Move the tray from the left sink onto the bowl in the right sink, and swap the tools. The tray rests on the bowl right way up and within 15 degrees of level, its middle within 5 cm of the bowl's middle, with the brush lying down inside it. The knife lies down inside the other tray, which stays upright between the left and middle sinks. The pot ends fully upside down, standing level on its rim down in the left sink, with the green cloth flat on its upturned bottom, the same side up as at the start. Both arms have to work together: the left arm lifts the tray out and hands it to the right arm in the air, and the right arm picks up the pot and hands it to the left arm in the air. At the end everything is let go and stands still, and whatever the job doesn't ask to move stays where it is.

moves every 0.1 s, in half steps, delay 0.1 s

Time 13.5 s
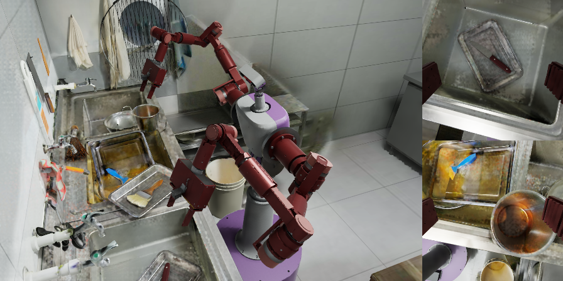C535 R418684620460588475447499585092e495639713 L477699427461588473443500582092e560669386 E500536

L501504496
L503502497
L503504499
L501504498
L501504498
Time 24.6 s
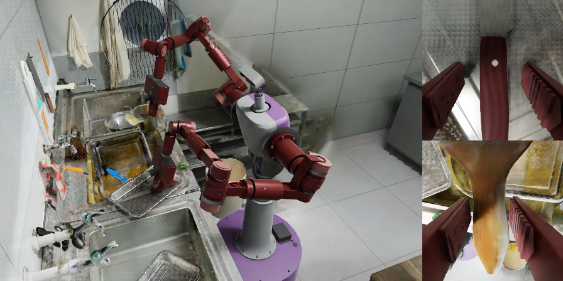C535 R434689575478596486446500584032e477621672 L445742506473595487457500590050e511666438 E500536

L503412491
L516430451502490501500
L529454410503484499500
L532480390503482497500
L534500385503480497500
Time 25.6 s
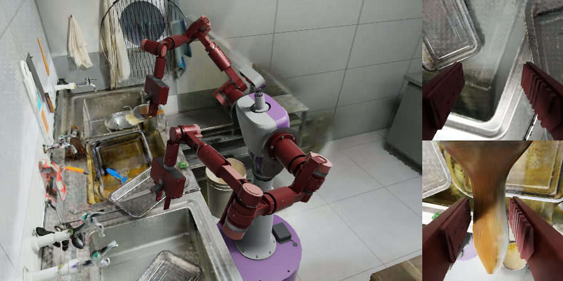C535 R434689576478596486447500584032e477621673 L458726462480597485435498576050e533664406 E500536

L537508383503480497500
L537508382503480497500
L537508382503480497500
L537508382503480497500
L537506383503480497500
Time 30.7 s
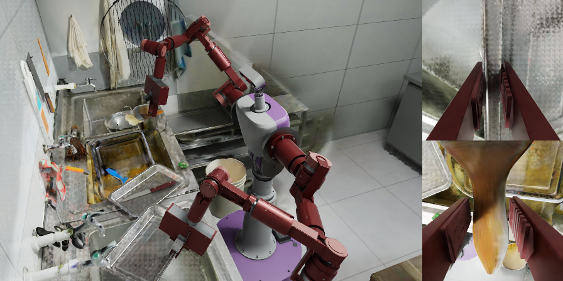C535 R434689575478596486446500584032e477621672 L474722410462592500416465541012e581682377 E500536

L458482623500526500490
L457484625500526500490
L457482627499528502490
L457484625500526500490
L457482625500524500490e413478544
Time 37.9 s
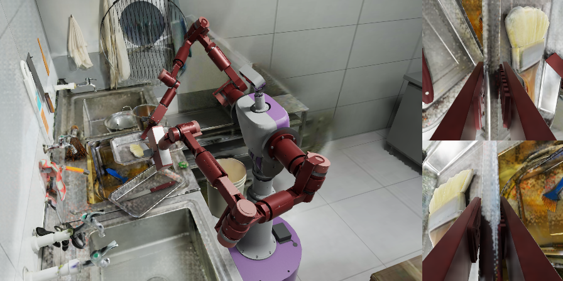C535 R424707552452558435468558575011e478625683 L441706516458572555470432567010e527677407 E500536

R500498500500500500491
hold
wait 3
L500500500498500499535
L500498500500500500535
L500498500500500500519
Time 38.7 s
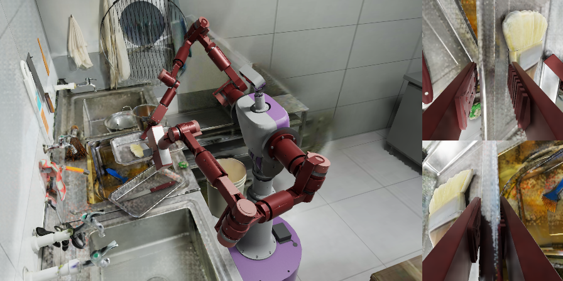C535 R424708552452559434467557575011e478625683 L440705516458572555470432567035e527677407 E500536

hold
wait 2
L509486488
L517470477
R491498518 L525452462492506505500
R482496536500502500491 L533440452483510511500
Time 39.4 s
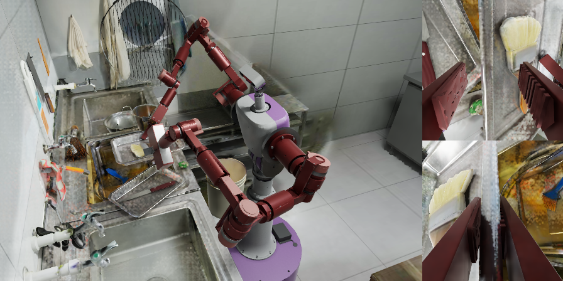C535 R424708553453559434467557575011e478626685 L442701513458573554471433568044e529675406 E500536

R468494563498506499491 L527448457468516516513
R457490582498508499491 L516460463457524523513
R448488600498510499491 L514462469457526524512
R447486608498510499491 L514462469457524522509
R445486612498510499491 L515462467455524524511
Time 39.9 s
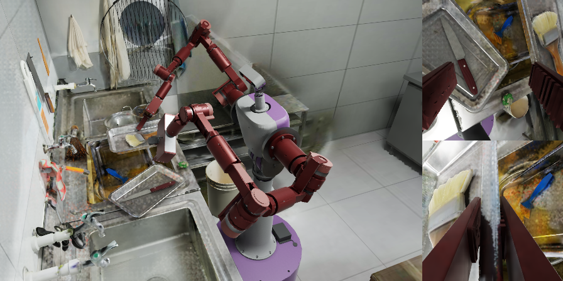C535 R414706572449559437470557577011e483636702 L449689501453580537497456590065e534664405 E500536

R445486612496510499491 L515464467455524524509
R448488617499510497491 L515464467455524524511
R452488617499508497491 L512464468457524524509
R455488615500508500491 L511468472463520520508
R458490619500510500491 L509472476468516518506
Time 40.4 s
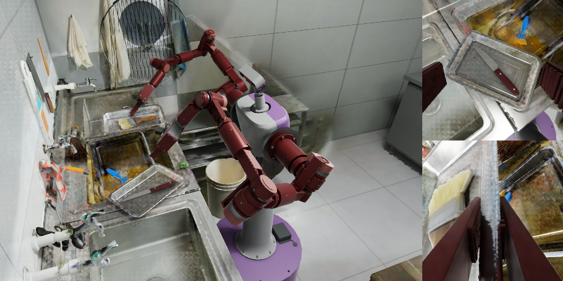C535 R400702603445559441477557579011e493657723 L452680493441579516525499597085e538653407 E500536

R462492618500508500491 L507480486479512511500
R464492619500508500491 L506486489486508508500
R470492619502508501491 L502494494492504504500
R472490620504506501491
R473490624504506501491
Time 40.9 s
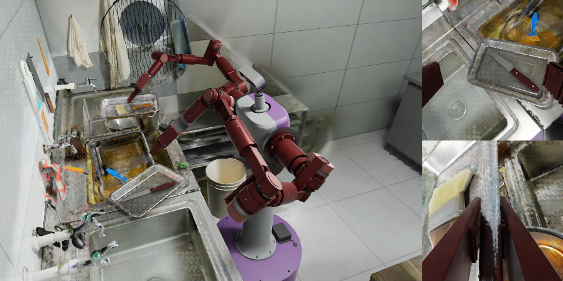C535 R390700636441560446482555582011e503676733 L454676490435576509532516593089e540650406 E500536

R475494623502506501491
R476494621503506499491
R477492624504506500491
R476494621504508501491
R476494621504508501491
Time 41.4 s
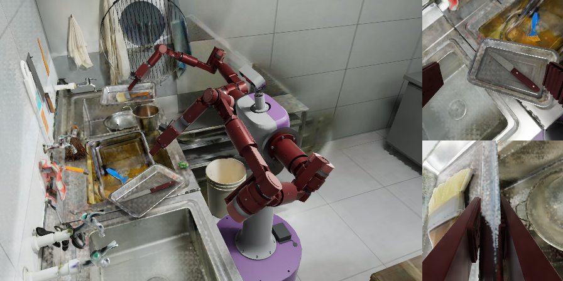C535 R384698669438562452486551585011e507690736 L454676490435576509532516593089e540650407 E500536

R480496604
R484496588502504501491
R488496562
R492496540502502501491
R497498520
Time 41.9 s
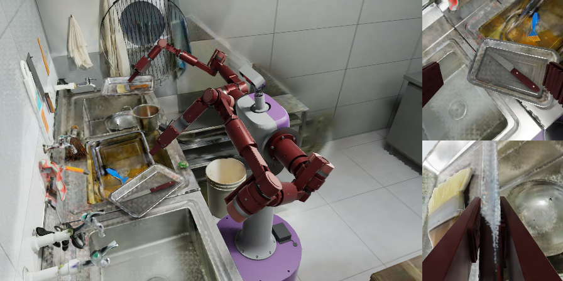C535 R379697693435562456489549586011e507693736 L454676490435576509532516593089e540650407 E500536

R500500504
hold
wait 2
R497498520504504501491
R493498542506506500491
R486506567510508502491
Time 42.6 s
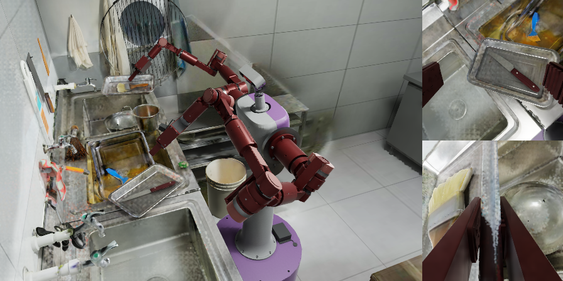C535 R379697697434563459491547588011e507694736 L454676490435576509532516593089e540650407 E500536

R482514587514512503491
R479546561510508502491
R476576530
R476588512503502499491
R476590506
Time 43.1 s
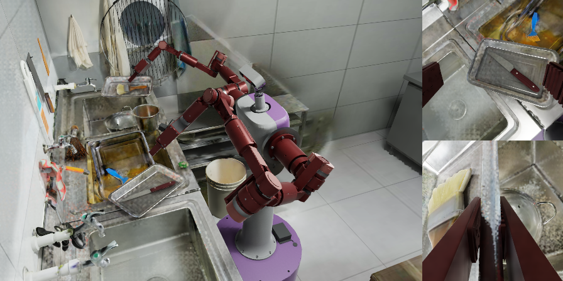C535 R373708712431565468496540592011e508695736 L454676490435576509532516593089e540650407 E500536

R465584496
R455578488
R448572481
R441566476
R445568475
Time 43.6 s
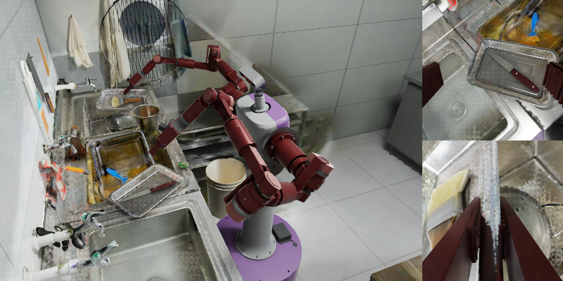C535 R361728709430565469496540592011e505685735 L454676490435576509532516593089e540650407 E500536

R455572477501498498491
R478580485501490498491
R496580494501486498491
R504572500501490498491
R504558500501492498491
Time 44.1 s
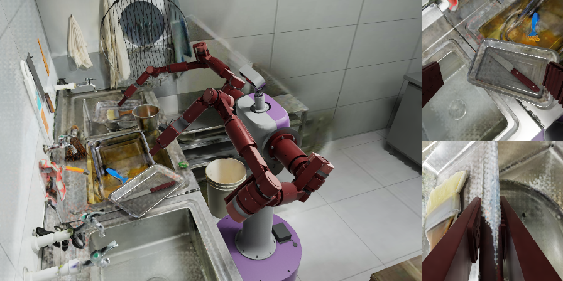C535 R353746704433565464488539591011e493678729 L454676490435576509532516593089e540650407 E500536

R504550506
R501540509
R500536511504498500491
R500538511506496500490
R500534511504496500490e494522498
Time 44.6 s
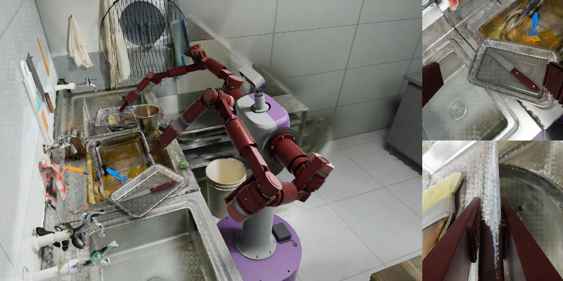C535 R352757705434565462488541591011e489680728 L454676489435576509532516593089e540650407 E500536

R501528509e497524501
R499518508
R502518507506498502490
R502510505506496502530
R504506501506494500530
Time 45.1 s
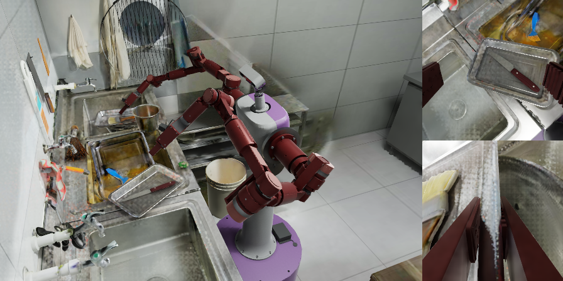C535 R352762707434565462488540591019e487683727 L454676490435576509532516593089e540650407 E500536

R502502501501500498514
hold
hold
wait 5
R504482506
R508464512
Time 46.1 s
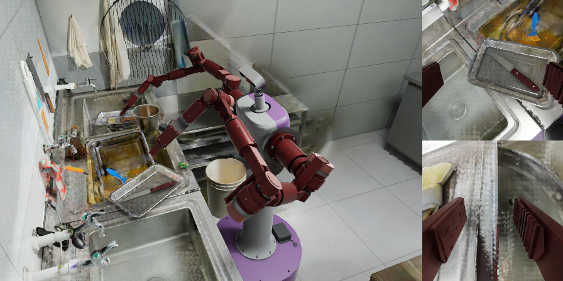C535 R353763708435567463487538592040e488683728 L454676490435576509532516593089e540650407 E500536

R517436513
R525416514
R533404491
R537396463
R546402451506496500500
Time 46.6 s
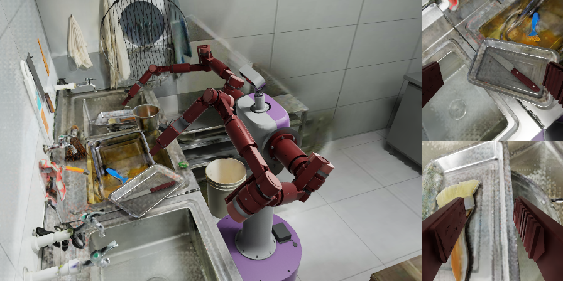C535 R360743707436567463488538592040e498684732 L454676489435576509532516593089e540650407 E500536

R553406443507494498500
R562416436511488493500
R570428432517484489500
R576440428520482486500
R576446428523482485500
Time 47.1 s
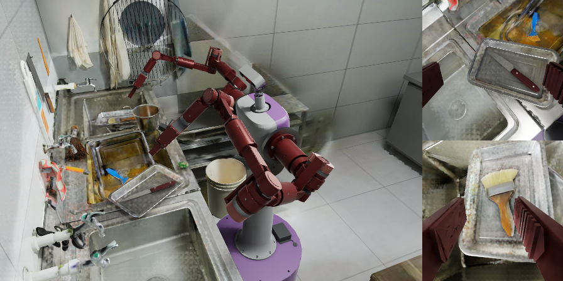C535 R377722691445576465481530594040e505689735 L454676490435576509532516593089e540650407 E500536

R578448422523480485500
R580450423523478485500
R577460420521482484505
R571468413518484487505
R552488417511490493512
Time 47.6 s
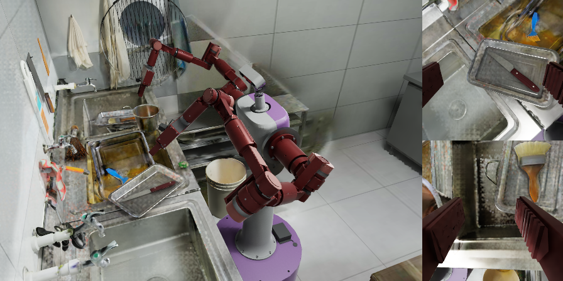C535 R398710670462589474468514594044e499681732 L454676490435576509532516593089e540650407 E500536

R537506424505496498511
R525512445503498499507
R513510464500498500505
R506504483
hold
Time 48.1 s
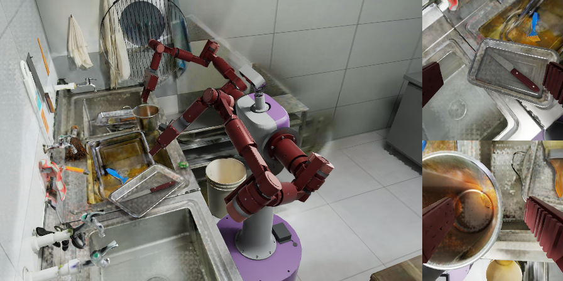C535 R406710655465590475465512593060e495675730 L454676490435576509532516593089e540650407 E500536

hold
hold
R497516503
R495530507
R495544507501502498500
R495550502
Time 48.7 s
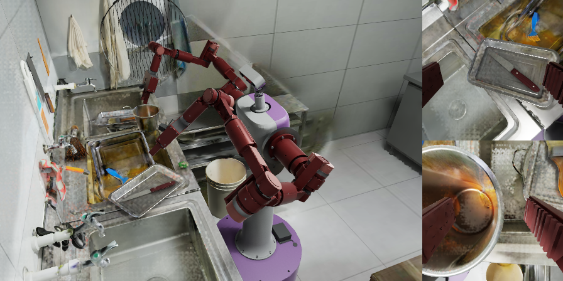C535 R406714655465590475465512593060e496677730 L454676490435576509532516593089e540650407 E500536

R497550501
R498548499
R498536499
R498526499
R498514499500500500460
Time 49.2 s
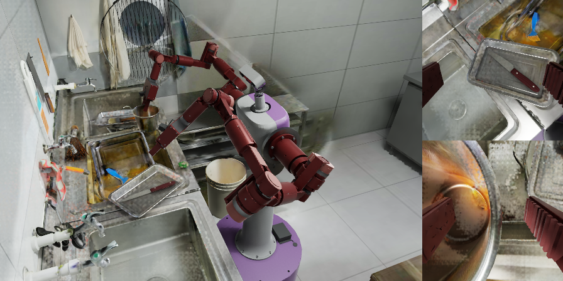C535 R405725655465591476466512593060e497679731 L454676490435576509532516593089e540650407 E500536

R500504500501500498460
R500500500500500500461
R500502500500500500476
R500500500500498500495
R500500500500500500495
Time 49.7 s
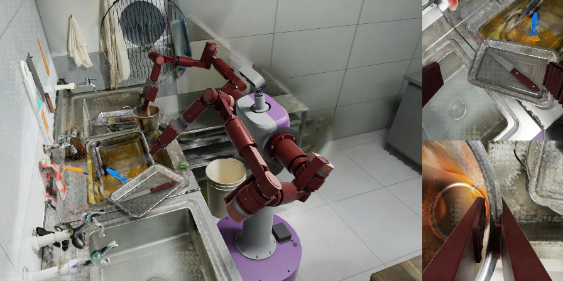C535 R405726655465591476466512593006e497679731 L454676490435576509532516593089e540650407 E500536

R500502500500500500495
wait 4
R500480500
R500460500
R501434498
R501410492
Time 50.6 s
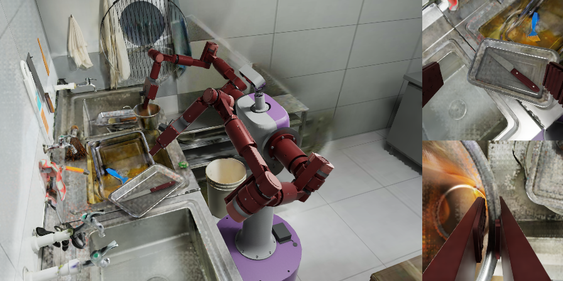C535 R405722656466591476465511593006e496678730 L454676490435576509532516593089e540650407 E500536

R507418452494494498495
R515434414491488497495
R521464392488484498495
R522490382486482497495
R523502381487482495495
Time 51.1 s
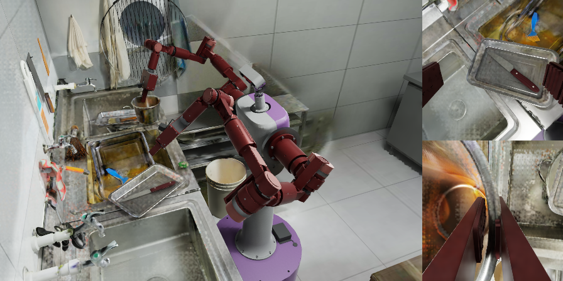C535 R408705637470589466457519588006e489668725 L454676490435576509532516593089e540650407 E500536

R523502380487484495495
R523502379487484495495
R523504379489482496495
R523504379489482496495
R523504379487482495495
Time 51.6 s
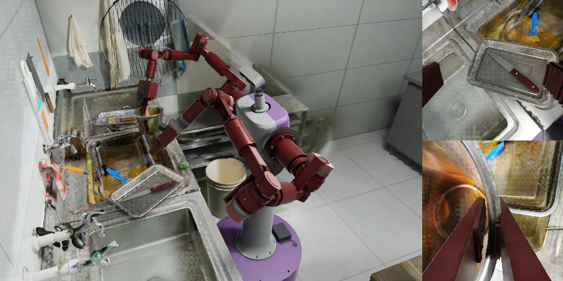C535 R414706605480585452445531577006e478660715 L454676490435576509532516593089e540650407 E500536

R525504379487482495495
R525504381487484495495e453474442
R524502377487484495495e451478435
R525504379489482496495
R524502377487482495495
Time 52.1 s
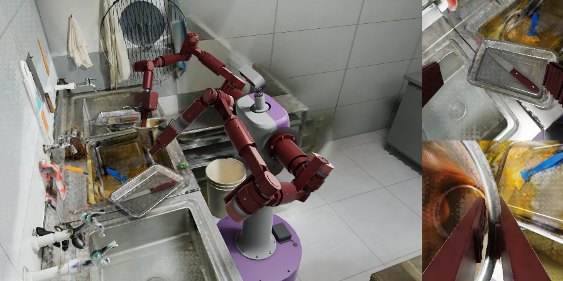C535 R421706572492579439434542563006e465655700 L454676490435576509533516593089e540650407 E500536

R525504379487484495495
R525504379487484495495
R525504379487482495495
R526504377487482495495
R525502379487484495495
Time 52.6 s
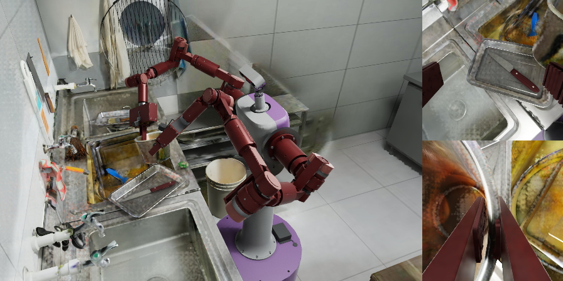C535 R427707540506571430427551546006e452657679 L454676490435576509533516593089e540650407 E500536

R527504380488484493495
R528504383489482494495
R521502403491486497495
R518502421491490497495
R516502440492492497495
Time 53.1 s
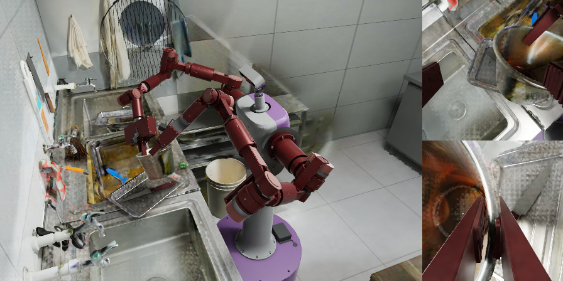C535 R433708510519563425424558529006e442664656 L454676490435576509532516593089e540650407 E500536

R512500451495494496495
R506498472
R503500493
hold
hold
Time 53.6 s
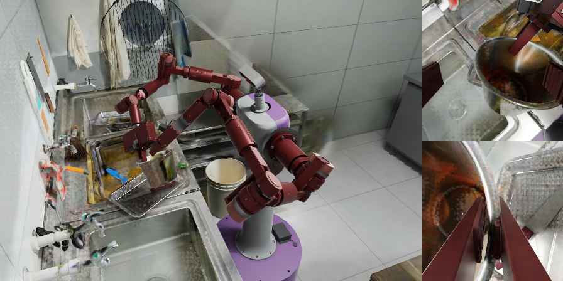C535 R435709502524560424424560524006e440668647 L454676489435576509532516593089e540651406 E500536

hold
L485506499501500503492
L471516498503500503492
L454528498503502503475
L441536497502502505477
L443544493502500505475
L446548490502502505480
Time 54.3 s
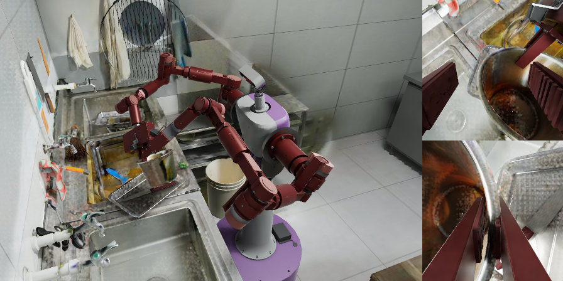C535 R435709502524560424424560524006e440668647 L443682489432573511532516593055e538655406 E500536

L467546490501502503492
L490542488
L498534489
L500526489
L500514494500500500460
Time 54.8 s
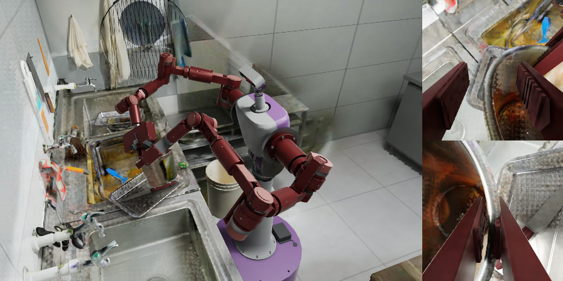C535 R435709502524560424424560524006e440668647 L437693486431572512533516593041e536662403 E500536

L500502500500500500460
L500500500500500500482
L500500500500500500493
L500500500500500500493
L501500498498500499493
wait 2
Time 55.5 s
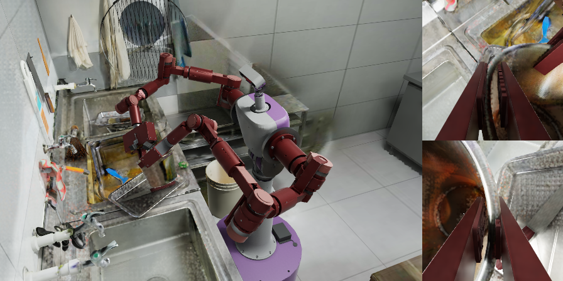C535 R435709502524560424424561524006e440668647 L437694486431571512532515594008e536663403 E500536

hold
hold
R500498500499500502535
R502498501499500502535
R502500501500500500517 L500500500503498499494
L499498502502500501494
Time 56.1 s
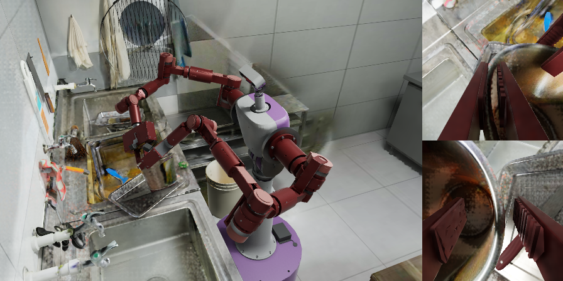C535 R435708502523560423424560524040e440668648 L437695485432573511533516593007e536663403 E500536

L499498502502500501494
hold
R494488515
R491478531
R485464552
